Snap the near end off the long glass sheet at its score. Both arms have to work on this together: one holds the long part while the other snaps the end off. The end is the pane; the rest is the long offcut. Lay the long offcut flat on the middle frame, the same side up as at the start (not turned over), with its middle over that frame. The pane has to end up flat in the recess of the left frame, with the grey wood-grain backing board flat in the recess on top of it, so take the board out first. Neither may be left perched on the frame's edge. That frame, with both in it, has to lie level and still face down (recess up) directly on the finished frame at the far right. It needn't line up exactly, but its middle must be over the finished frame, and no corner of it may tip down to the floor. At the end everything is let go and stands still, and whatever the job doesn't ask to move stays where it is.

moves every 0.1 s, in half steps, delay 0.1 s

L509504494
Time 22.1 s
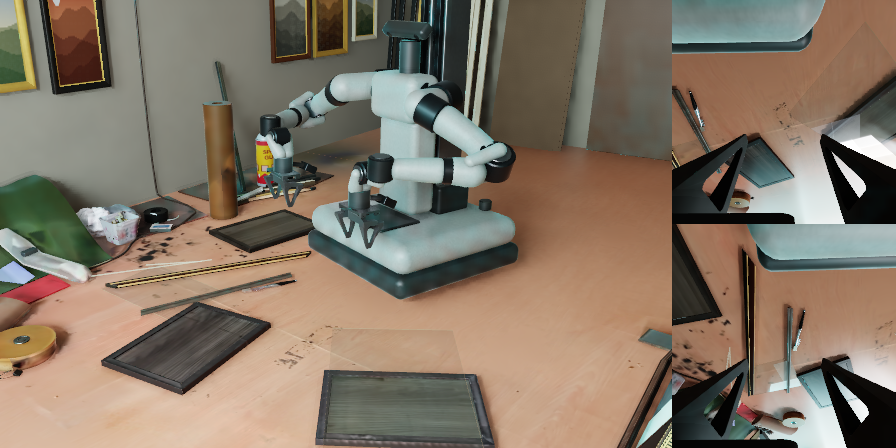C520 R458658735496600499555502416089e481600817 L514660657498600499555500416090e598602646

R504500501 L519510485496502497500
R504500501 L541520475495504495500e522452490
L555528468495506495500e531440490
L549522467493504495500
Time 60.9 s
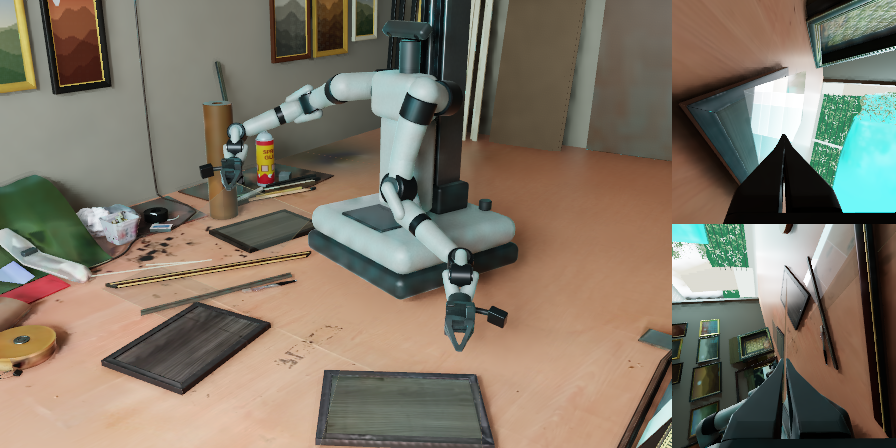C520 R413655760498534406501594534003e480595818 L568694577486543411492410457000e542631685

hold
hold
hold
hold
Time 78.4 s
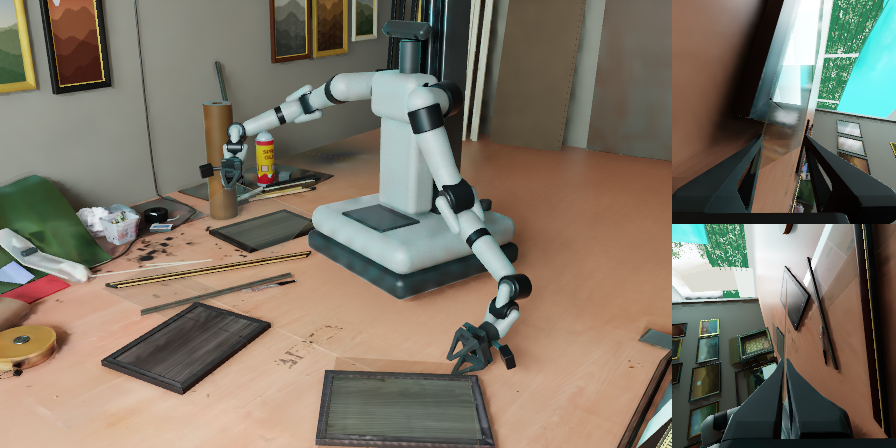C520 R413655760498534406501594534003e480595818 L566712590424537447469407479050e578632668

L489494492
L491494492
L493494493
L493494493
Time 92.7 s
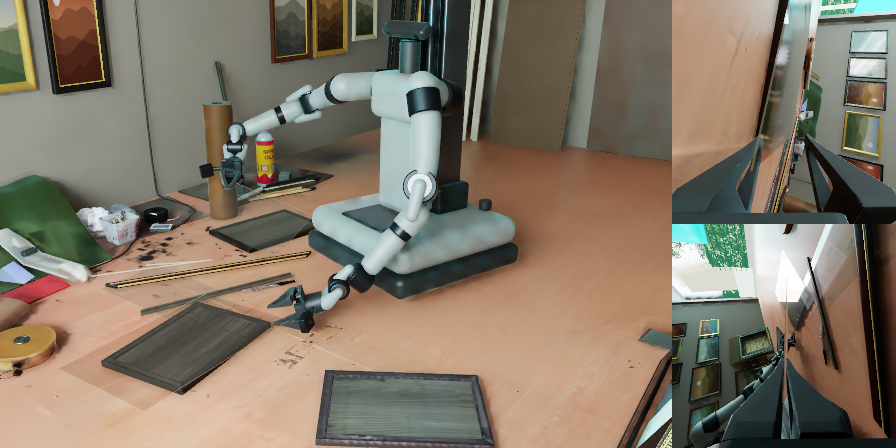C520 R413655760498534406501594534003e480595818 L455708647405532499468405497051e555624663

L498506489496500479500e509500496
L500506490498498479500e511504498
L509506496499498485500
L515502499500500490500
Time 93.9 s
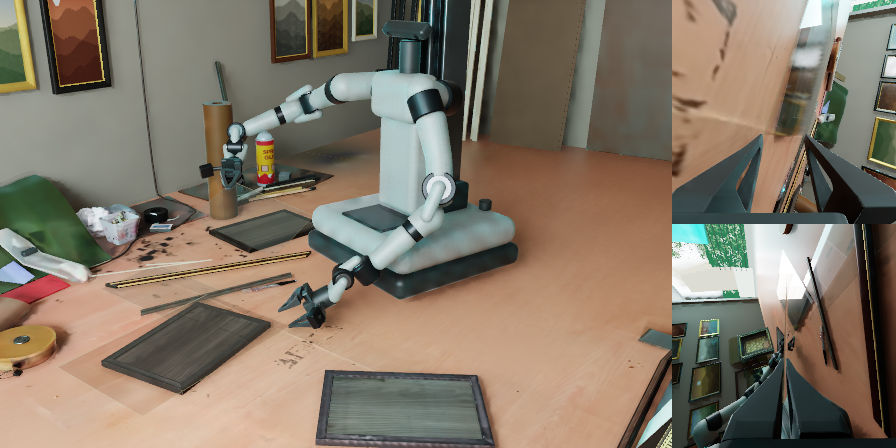C520 R413655760498534406501594534003e480595818 L465708646412548499452412499051e569623659

L527438497499498504500e569486483
L516418493499498506500e569482483
L513428496499498506500
L513448496499498504500
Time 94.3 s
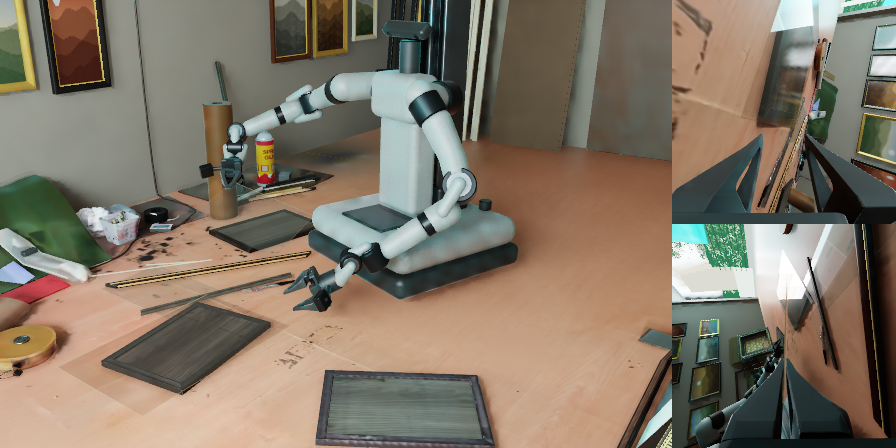C520 R413655760498534406501594534003e480595818 L468692646410543499457410499051e580620655

L511478496
L509498496
L504504499
L504504499
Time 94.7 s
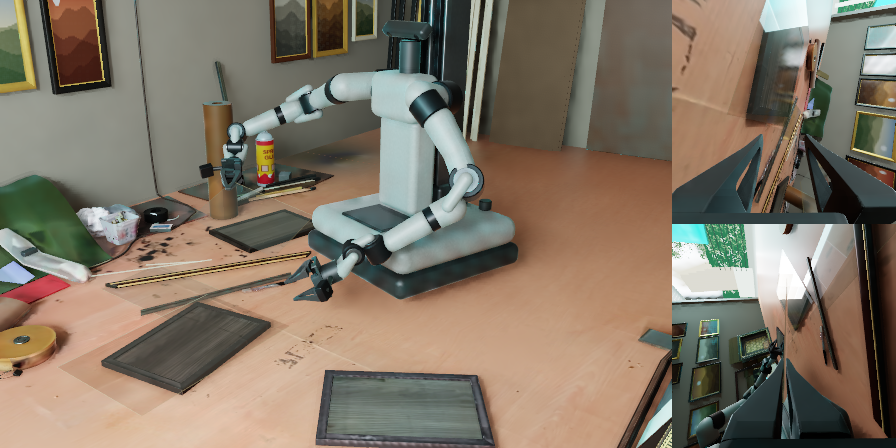C520 R413655760498534406501594534003e480595818 L468690646409542499458409499051e582618654

L502504498
L503504496
hold
hold
L502500500e500498500
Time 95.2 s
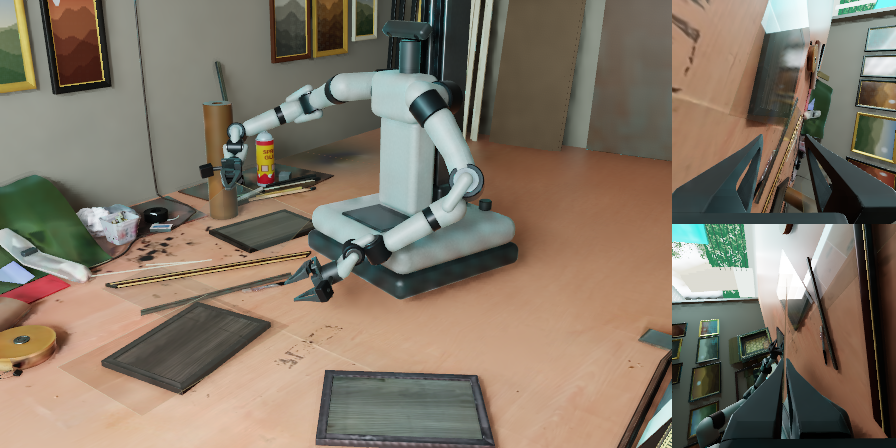C520 R413655760498534406501594534003e480595818 L469690645410543498457410499051e582618654

L502498500496504499500e502498498
L500494500489510502500e502496498
L500490502485516503500e503496496
L499484504481520504500e503494494
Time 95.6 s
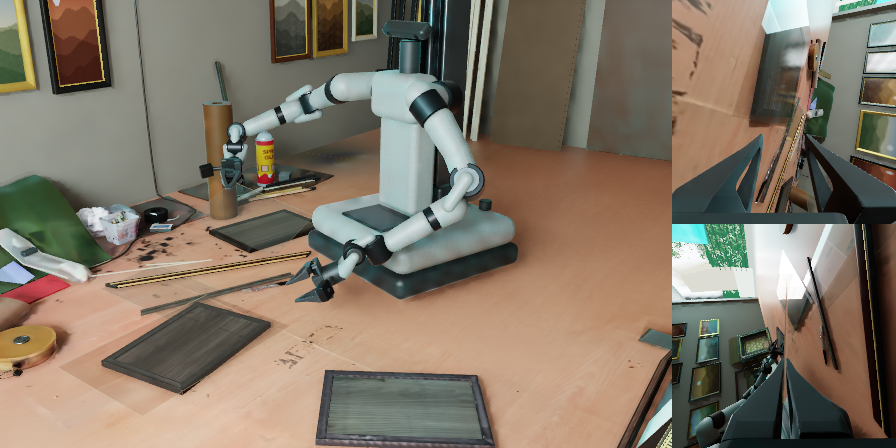C520 R413655760498534406501594534003e480595818 L470690645410544501457410509051e583617653

L502484502477524506500e505492495
L503484507475530505500e505492493
L505486507473532505500e505490493
L513492509471536503500e506488491
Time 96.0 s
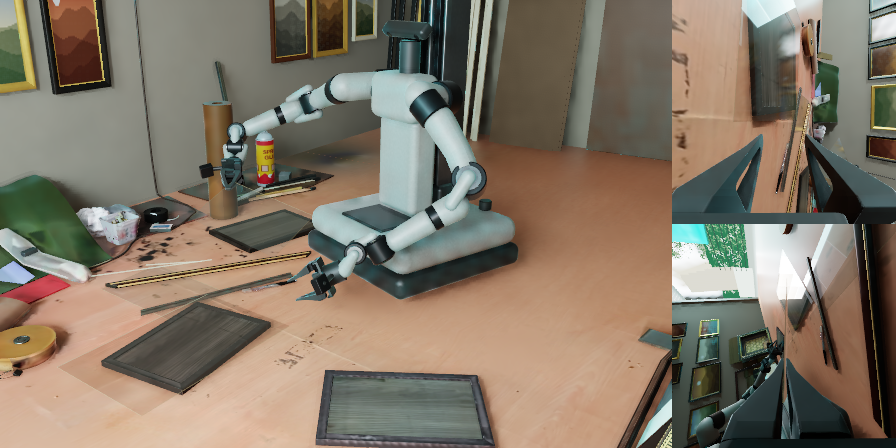C520 R413655760498534406501594534003e480595818 L471689645410543508461413531051e583616652

L519498508467540500500e508488491
L526504501466540496500e508488491
L535512499465540491500e508486491
L544520494466542487500e508484491
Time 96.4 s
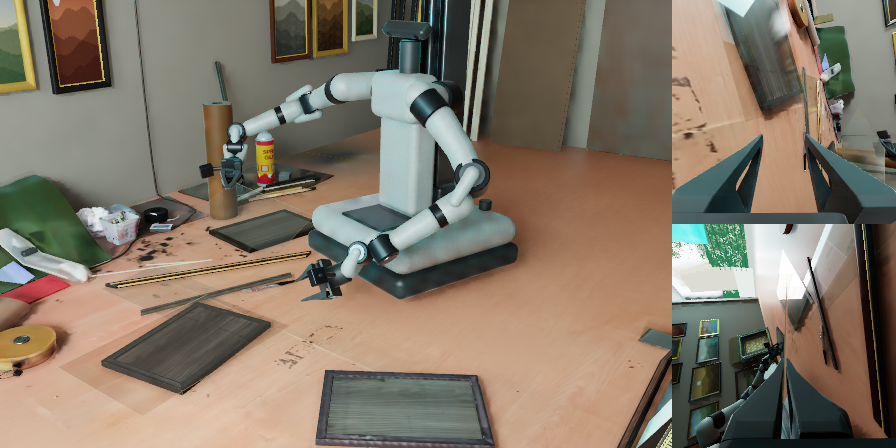C520 R413655760498534406501594534003e480595818 L478691646418552523472428564051e585613650

L552528484464542485500e508484489
L559530471463540481500e508484491
L566534462464538475500e508484491
L571532446464536473500e508484491
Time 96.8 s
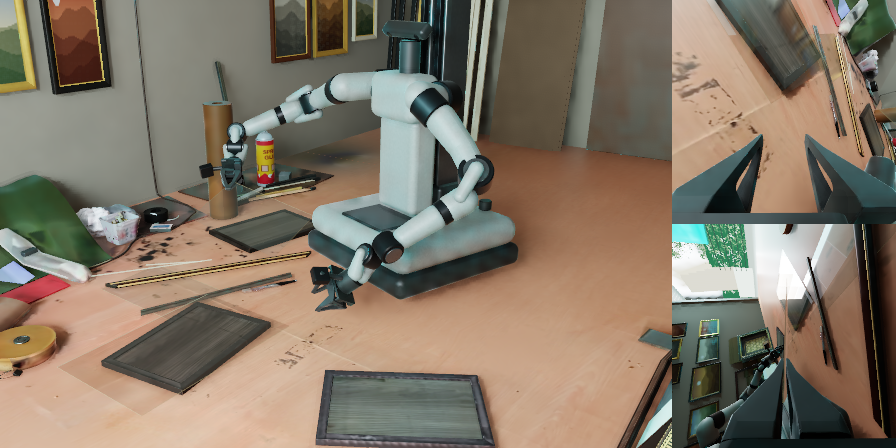C520 R413655760498534406501594534003e480595818 L491699639435571526483453587051e587611649

L577530439465532469500e508484491
L581526426464528467500e508482491
L583518420464526467500e508482491
L582508412466522467500e508482491
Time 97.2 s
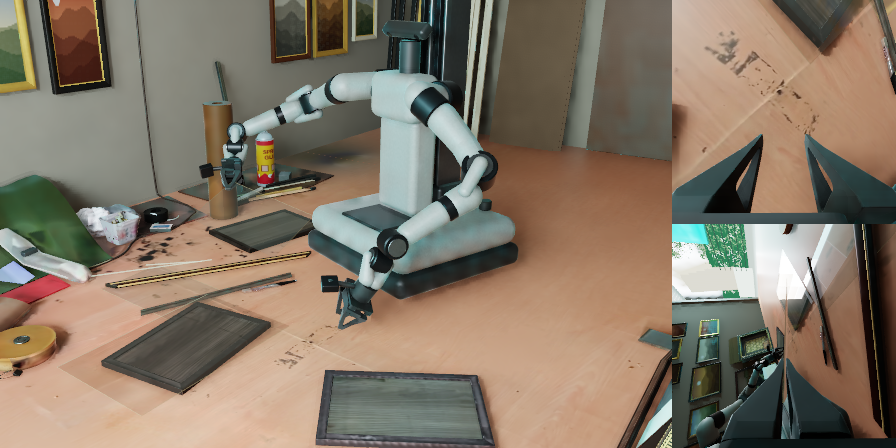C520 R413655760498534406501594534003e480595818 L507704623458590515494481598051e588608647

L579498405468516467500e506484491
L579492407470512466500e505484493
L574484410470510468500e505486493
L566476413471506472500e505486495
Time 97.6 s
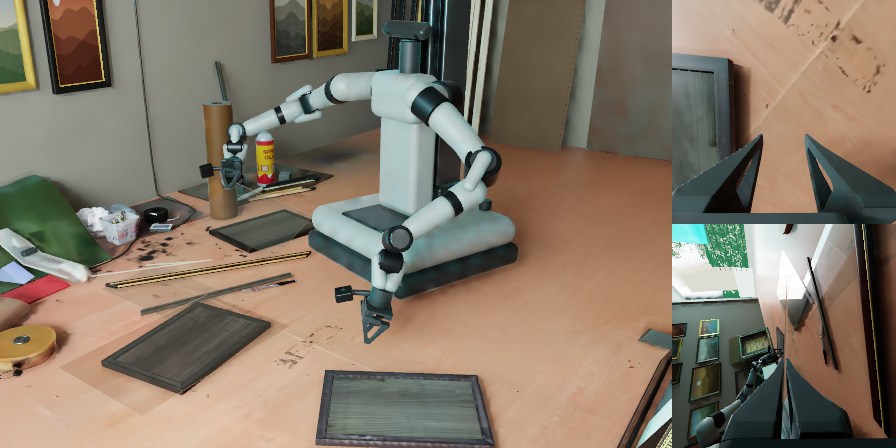C520 R413655760498534406501594534003e480595818 L521703606478597498500503600051e590605646

L560472420474504475500e503488494
L554472431480502476500e503490494
L546472442483502481500e503492496
L534474451485500485500e503492496
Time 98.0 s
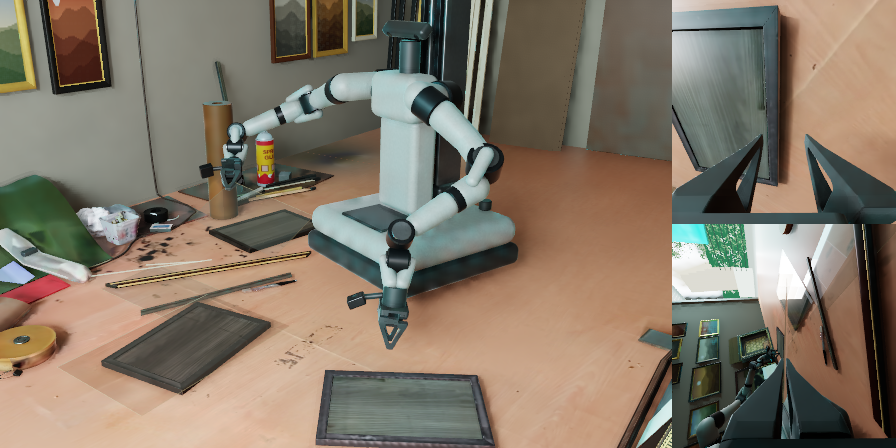C520 R413655760498534406501594534003e480595818 L532698591493598481505519598051e590603645

L527480464488498488500e500494498
L516488483495498493500e500496498
L507494495e500496498
L504496501
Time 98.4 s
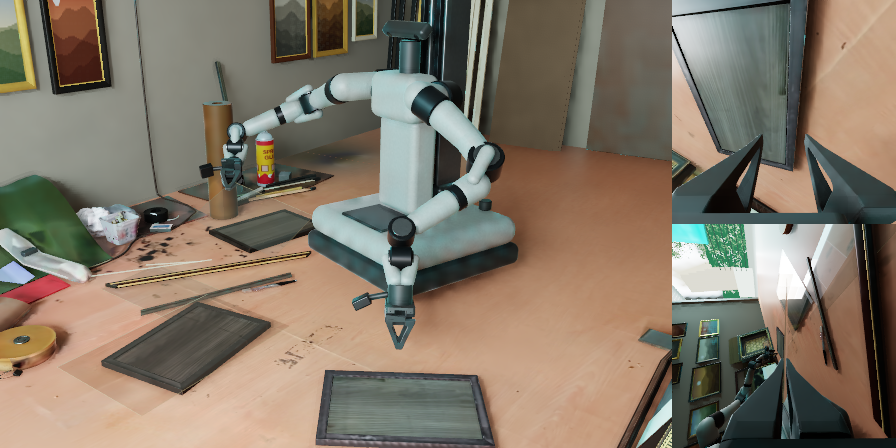C520 R413655760498534406501594534003e480595818 L535696586498597475505525597051e591602645

L502496498
L502496498
hold
hold
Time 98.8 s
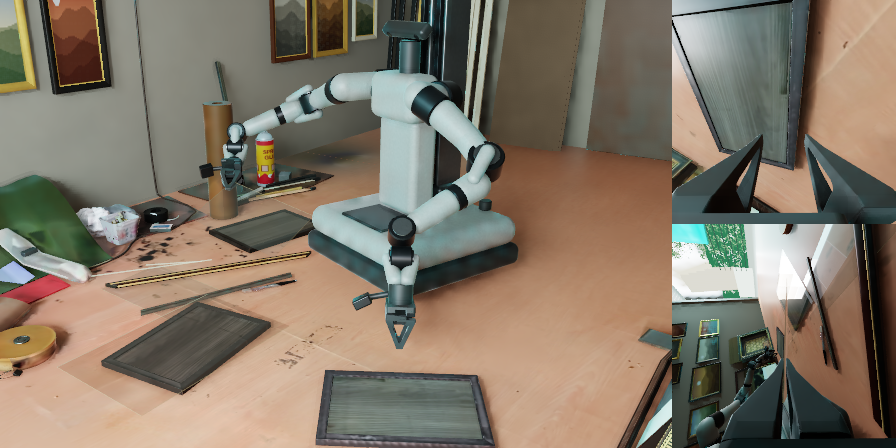C520 R413655760498534406501594534003e480595818 L535695586498597475505525597051e591602645

hold
hold
hold
hold
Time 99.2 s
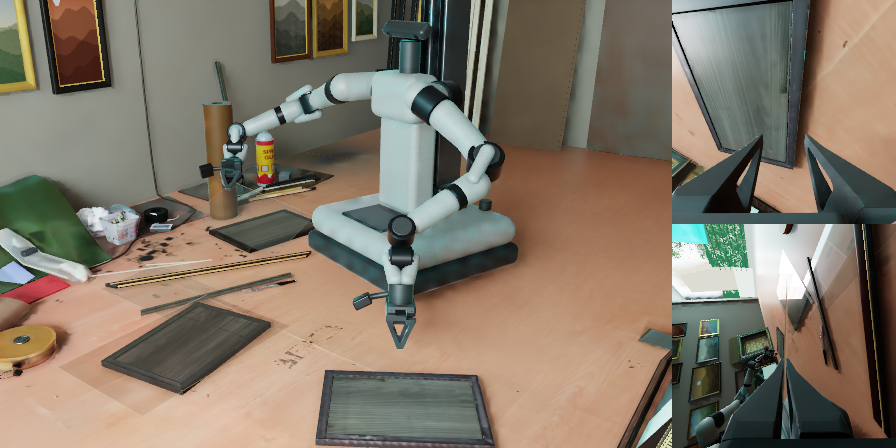C520 R413655760498534406501594534003e480595818 L536695586499597476505524597048e590603645

L502518500504500501490
L504534501506502499490
L506556499508502500495
L497572507512504502500
L495554507510502502500
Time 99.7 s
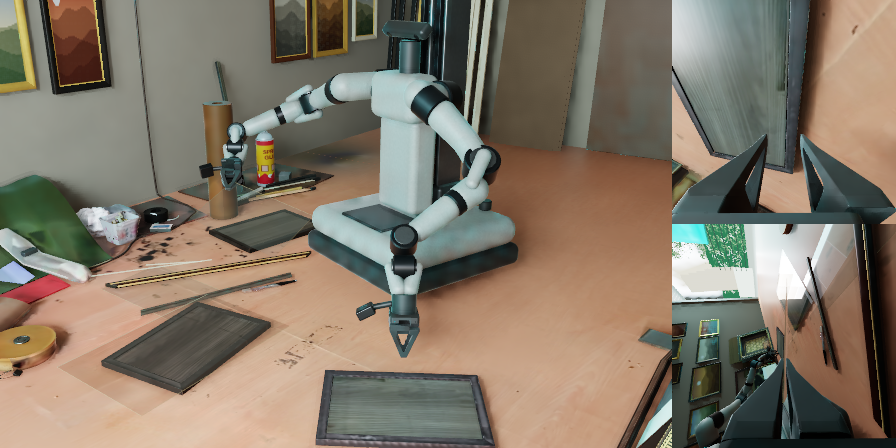C520 R413655760498534406501594534003e480595818 L538705585500598480506519598040e587606646

L495546507508502502500
L490544500506504503500
L494532501
L493520503
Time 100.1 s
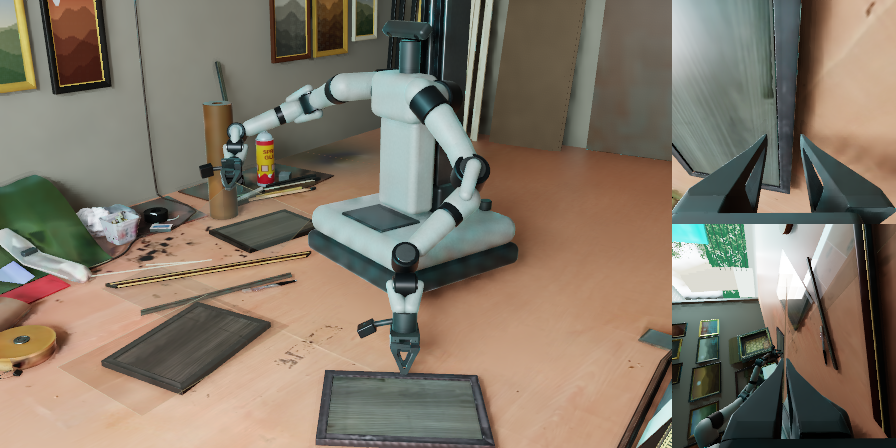C520 R413655760498534406501594534003e480595818 L539714586500599485506515599040e581611648

L490514500
L492516498
L496518499
L493512497
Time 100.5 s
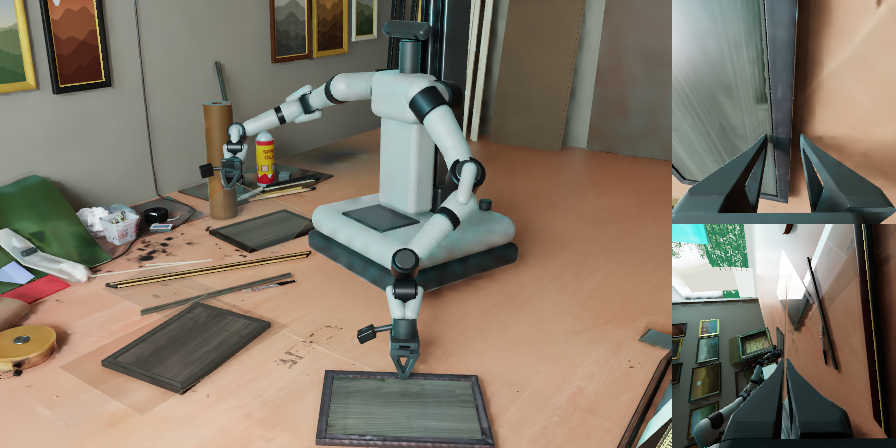C520 R413655760498534406501594534003e480595818 L539716586500599485507515599040e579613649

L492508498
L494504499
L496502497
L496492497
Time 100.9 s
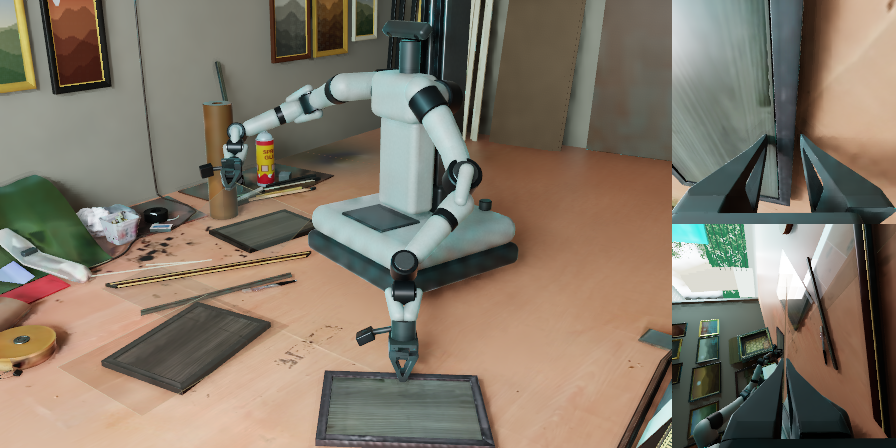C520 R413655760498534406501594534003e480595818 L538716584500599485507515599040e578613649

L496482499
L497484504
L505492505
L508498510
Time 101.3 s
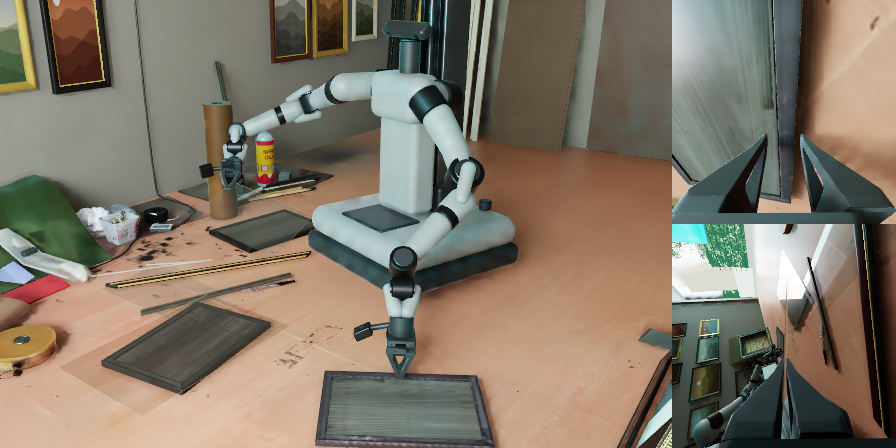C520 R413655760498534406501594534003e480595818 L536713585498599485507515599040e580612648

L506506511
L505510507
L504508503
L502504500
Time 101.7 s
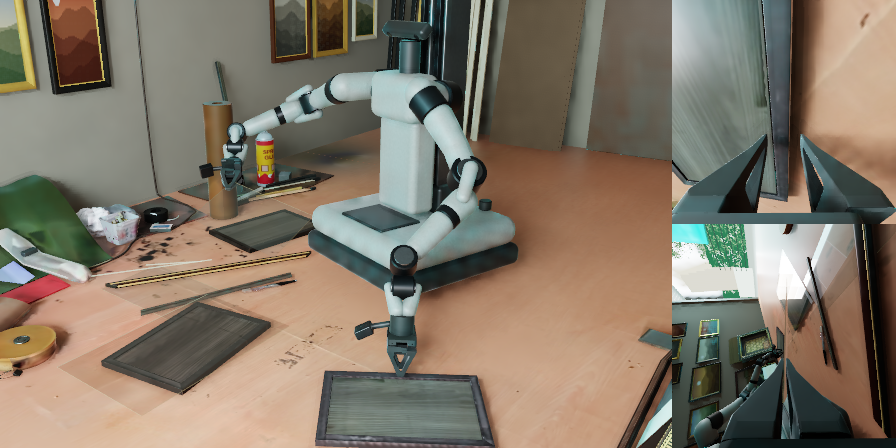C520 R413655760498534406501594534003e480595818 L537714587499599486507514599040e581612648

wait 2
L502504502
L501504504
L503508505
L499508504
L498506502
hold
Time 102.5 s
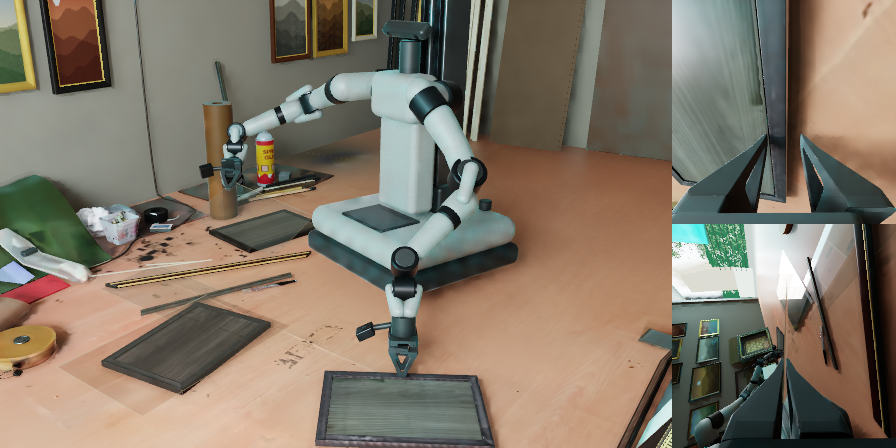C520 R413655760498534406501594534003e480595818 L538715587499599486507514599040e581613649

hold
hold
hold
hold
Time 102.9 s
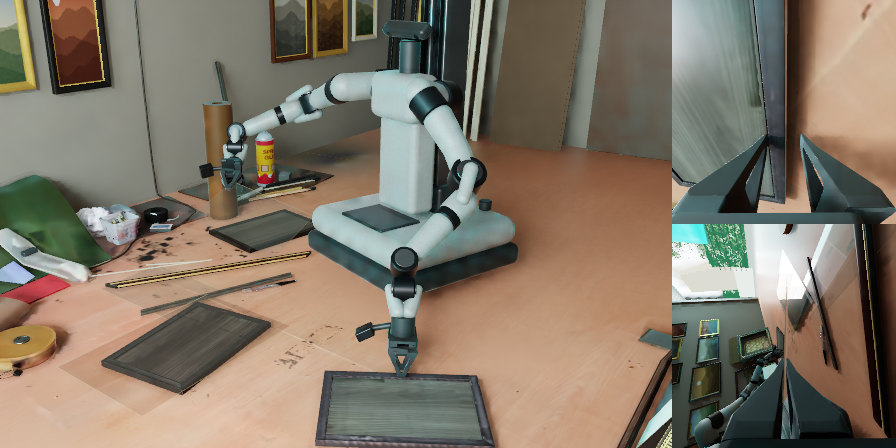C520 R413655760498534406501594534003e480595818 L537715587499599486507515599040e580613649

hold
L500500500
L502502500
L500506500
L500512502
L498510502
L494506501
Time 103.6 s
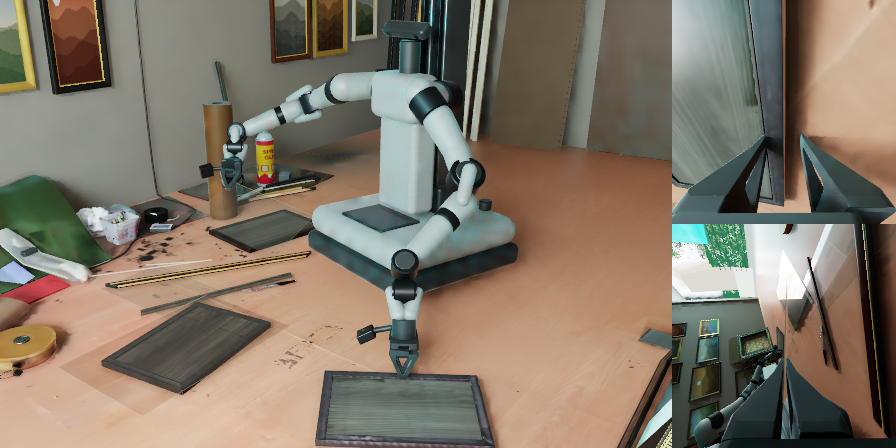C520 R413655760498534406501594534003e480595818 L538717588500599486507514599040e580614649

L496508499
L496506501
L497506504
L497504504
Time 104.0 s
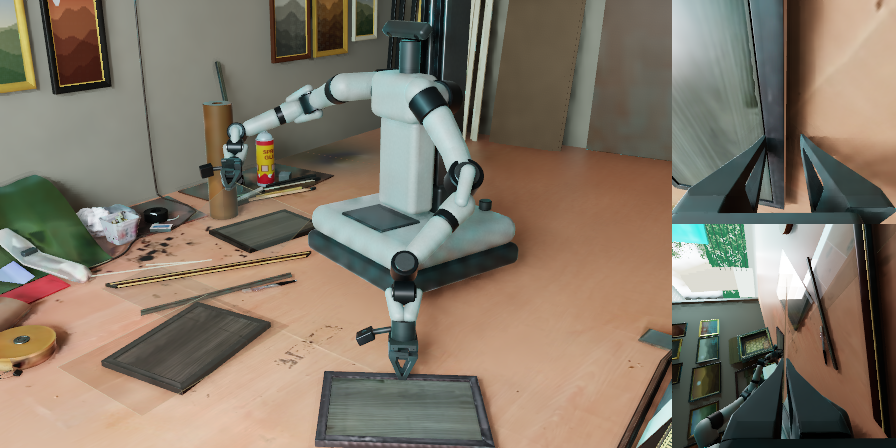C520 R413655760498534406501594534003e480595818 L538717587499599485507515599040e579614649

L497504504
L497504504
L497504504
L499504504
L499504504
L499504504
L499504504
L499504504
L499504504
L499504504
L499504504
L499502504500500500460
L500500502496500501460
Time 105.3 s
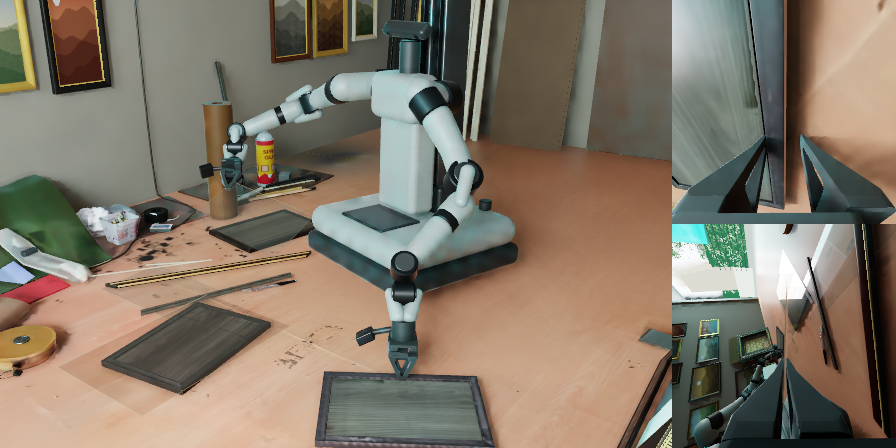C520 R413655760498534406501594534003e480595818 L538717586499599484507516598026e579614650

L501502504494500501475
L504502503490500500481
L504500503494500499481
L505500505498500500481
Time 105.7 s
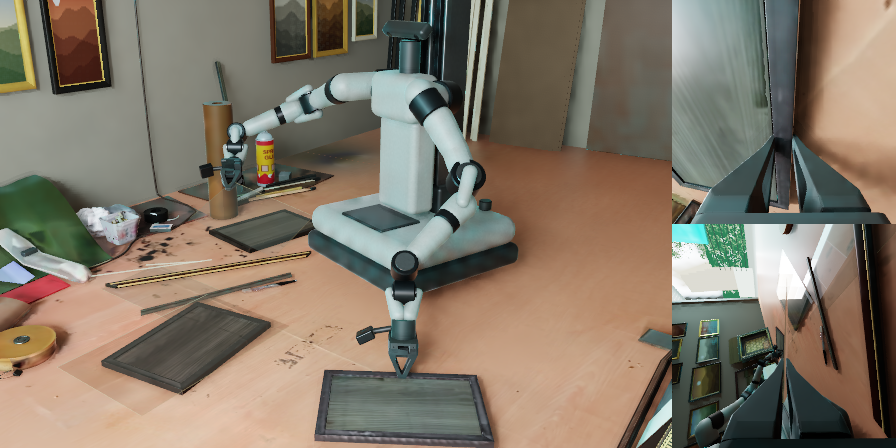C520 R413655760498534406501594534003e480595818 L538717586498598479507521597020e581615650

L505486507
L504472509
L506454503
L512440490
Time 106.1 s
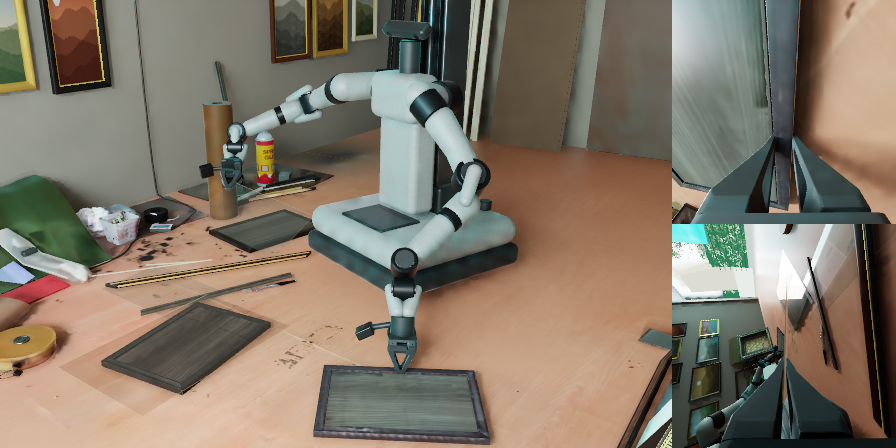C520 R413655760498534406501594534003e480595818 L538716593498599484507516598020e585613649

L508436477492500498490
L508444481492500498490
L505466487
L503482486
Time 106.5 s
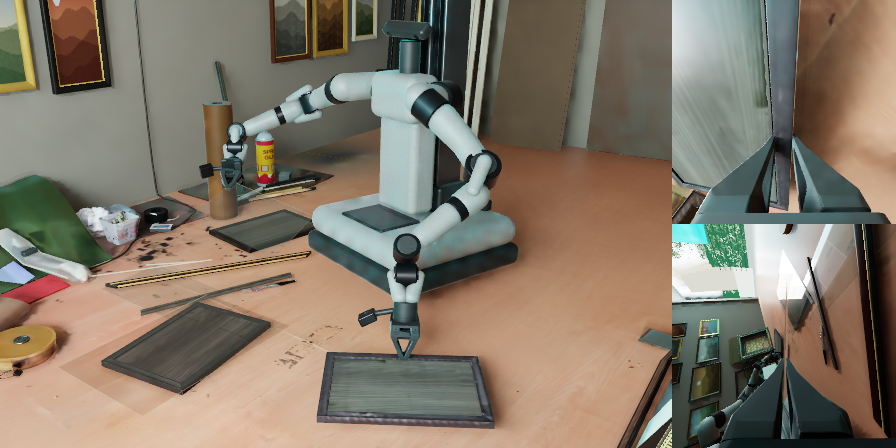C520 R413655760498534406501594534003e480595818 L539708592498598482507518598020e590608647

L501488484
L499486482
L497484481
L497484481
L499486482
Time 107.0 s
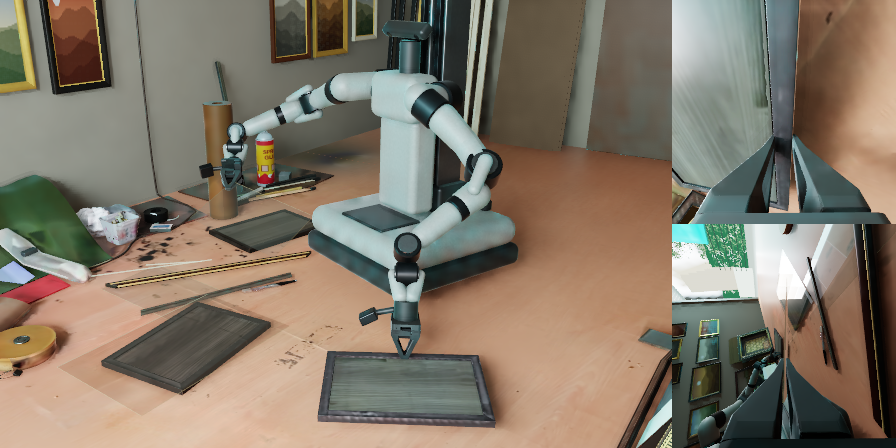C520 R413655760498534406501594534003e480595818 L540708592499598482507518598020e590607647

L497488485
L497492493
hold
hold
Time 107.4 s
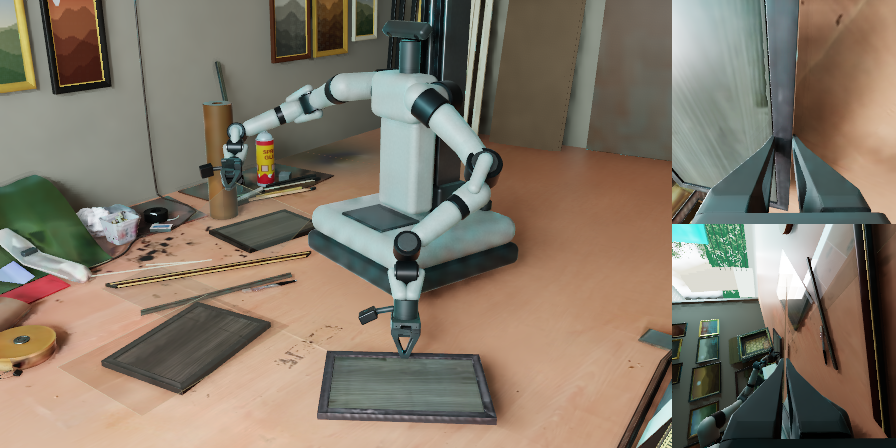C520 R413655760498534406501594534003e480595818 L539706590499598480507520598020e590607647

hold
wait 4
L491498502e498498500
L469486504501502504490e491494494
L431466509502506511490e483484491
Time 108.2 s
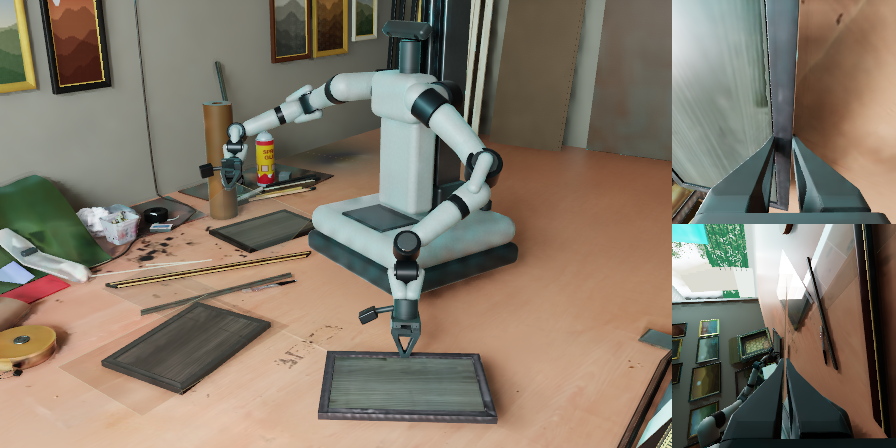C520 R413655760498534406501594534003e480595818 L537705591498598481507519598020e589605646

L394440512503510519490e474474485
L362416518504514523490e467466479
L346396528504516523490e459458478
L337378544506518523490e455448477
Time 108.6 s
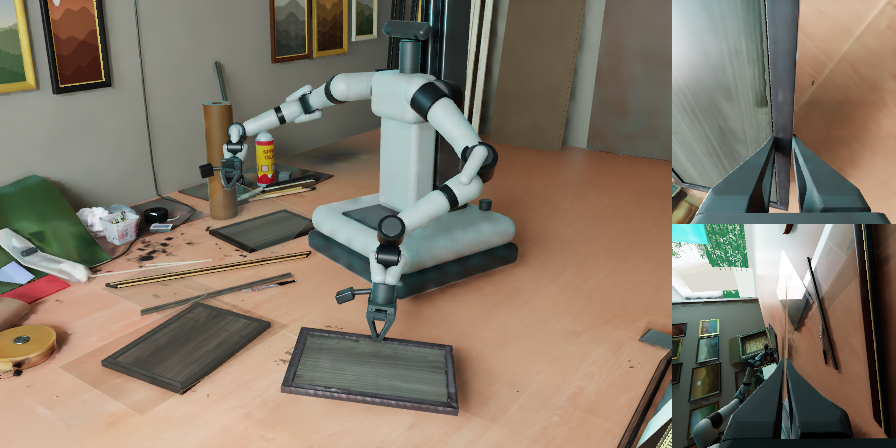C520 R413655760498534406501594534003e480595818 L513689596484597484513518598020e583598643

L333364564505524525490e453438479
L336350581505528525490e453428481
L348338593504530521490e452420485
L366332605503530519490e453412491
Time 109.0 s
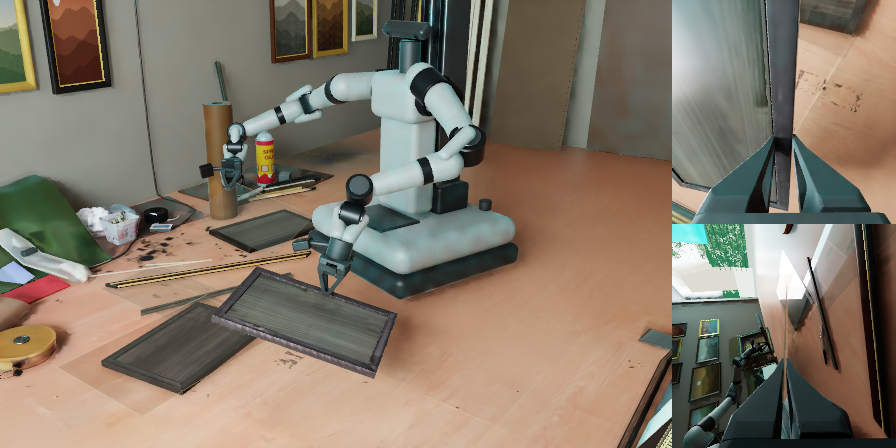C520 R413655760498534406501594534003e480595818 L483662613468595494528516595020e575584640

L385330621501534516490e458404496
L411340634500536512490e463402503
L439354637497536506490e467400512
L466370636496534501490e472400519
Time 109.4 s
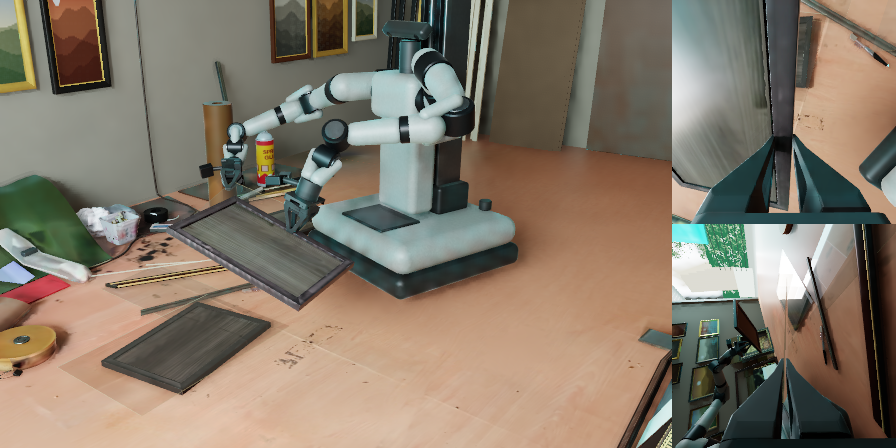C520 R413655760498534406501594534003e480595818 L470636637463593502546516587020e569568640

L487386632494532499490e481400525
L509404624491530494490e486404530
L526422609487526491490e491410535
L537438595488524490490e497418538
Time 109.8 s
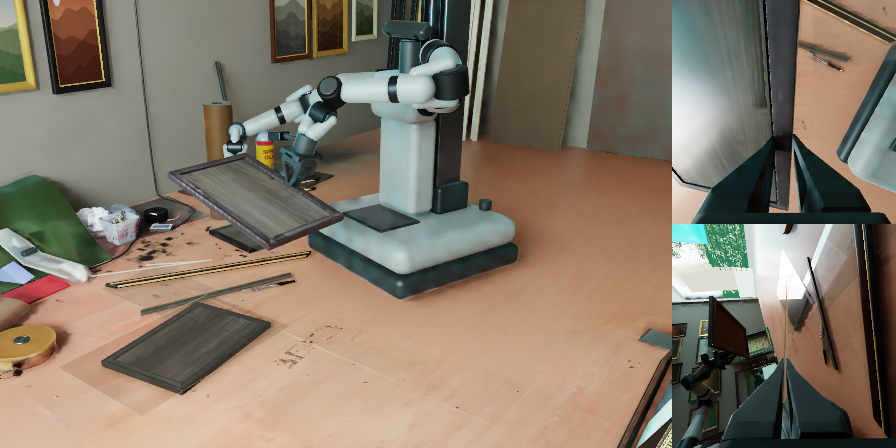C520 R413655760498534406501594534003e480595818 L472618662469595505564517575020e566550645

L542454577488520490490e501428539
L545466562488516488490e503438537
L546478549488512488490e504448533
L537484540492508490490e505458529
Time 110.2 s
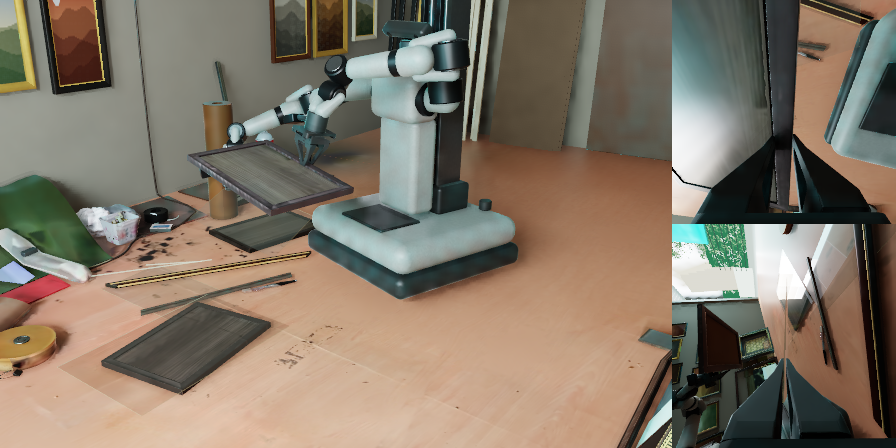C520 R413655760498534406501594534003e480595818 L483611676478598500573516566020e567537652

L529490528493506493490e504470523
L514492511494504497490e501482515
L504496503e501492506
hold
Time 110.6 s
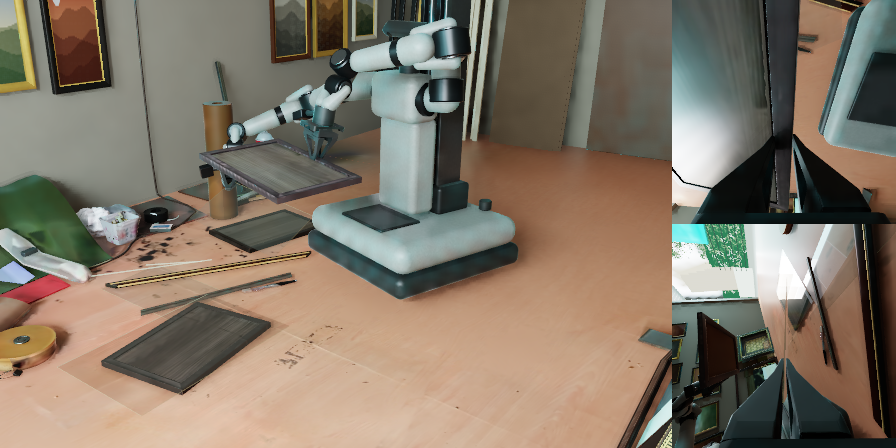C520 R413655760498534406501594534003e480595818 L486610679480598498575516564020e568533655

hold
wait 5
R504498491500498502498
R508496481498496500498
R520492457494494499498
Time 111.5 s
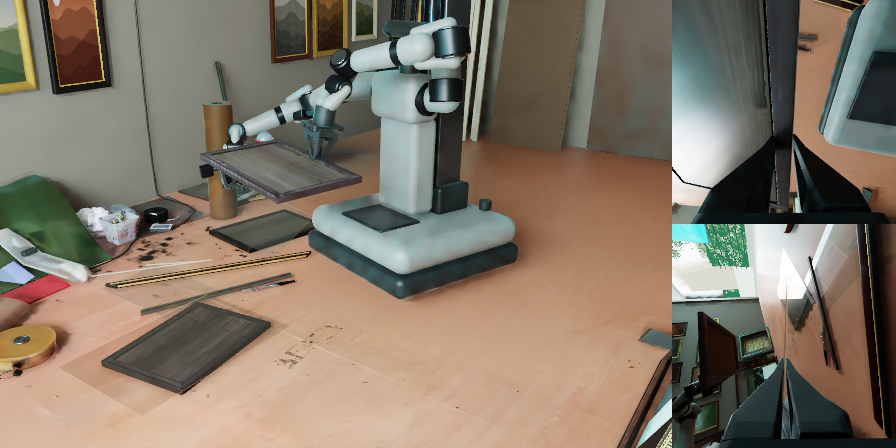C520 R414654758499533406500594533003e480595818 L486610679481598498575516564020e568532655

R529490442494494499498
R524488452494494499498
R525500464498494498498
R525498454498494500498
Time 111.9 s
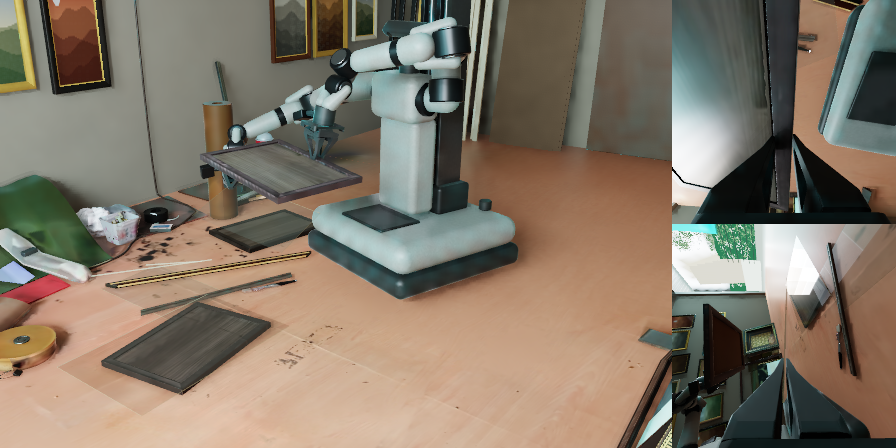C520 R418651747503530405498596530003e480595818 L486610679481598498576516564020e568532655

R532486437492492498498
R533486435492492498498
R530490437494494499498
R533488435492492498498
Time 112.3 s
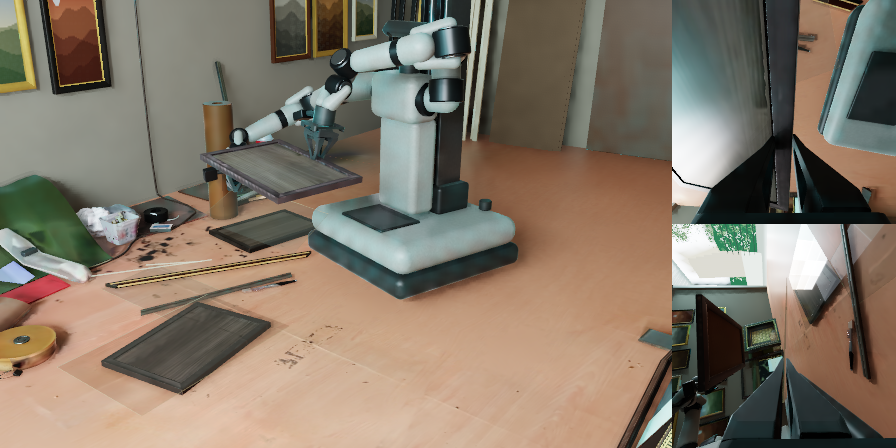C520 R425650735509525404499597525003e481597818 L486610679481598498576516564020e568532655

R529480432490492500498
R526476430492492500498
R524472429492492500498
R524470429489492502498
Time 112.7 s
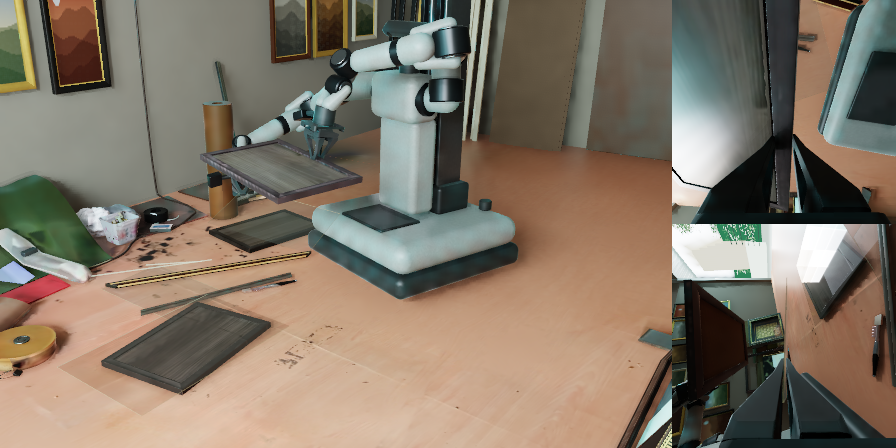C520 R431648724514521403499598521003e480600815 L486610679481598498576516564020e568532655

R524472427489492502498
R528472430490492500498
R528472430492492500498
R526472428491492502498
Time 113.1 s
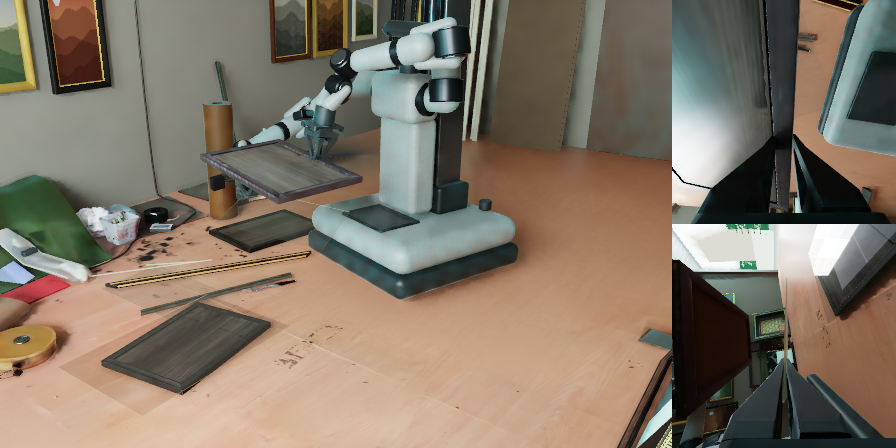C520 R437645711519515403498599515003e479605810 L486610679481598498576516564020e568532655

R524470427489492502498
R528470428489492502498
R528474428491492502498
R528474430491492502498
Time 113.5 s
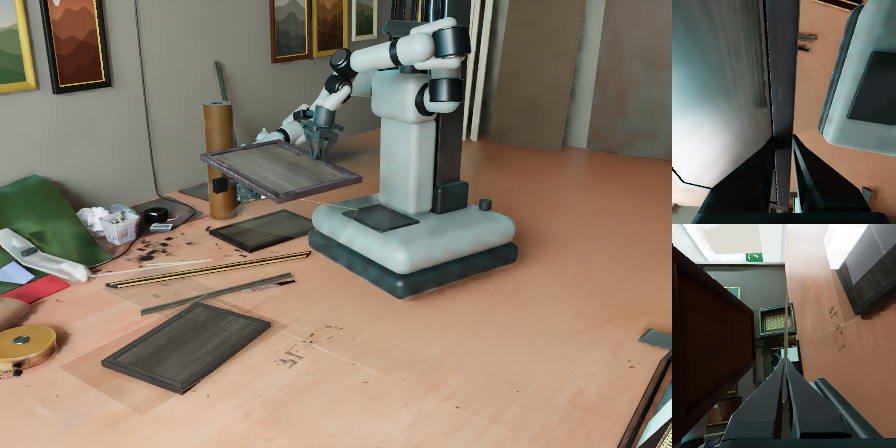C520 R442642699523510403498599510003e479609805 L486610679481598498576516564020e568532655

R528472428491490502498
R526474430491492502498
R525476432491492502498
R527478432492492500498
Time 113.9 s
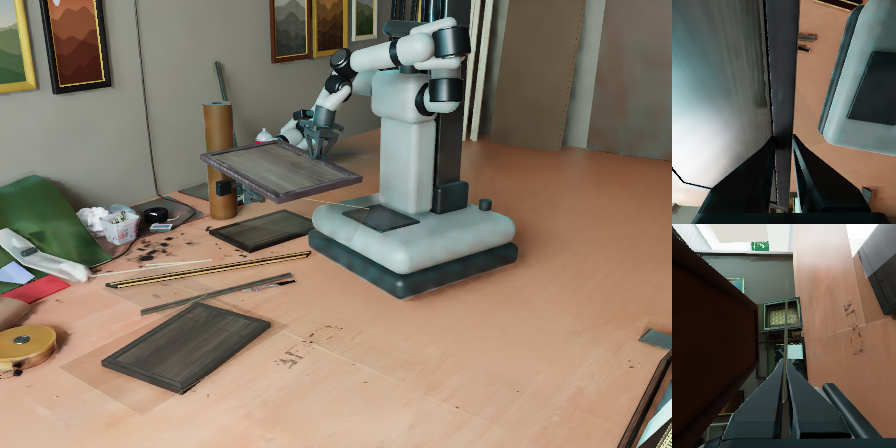C520 R448638686529504404498600504003e477613797 L486610679481598498576516564020e568532655

R528476428492492500498
R528476430491492502498
R530476430491492502498
R530478428494494501498
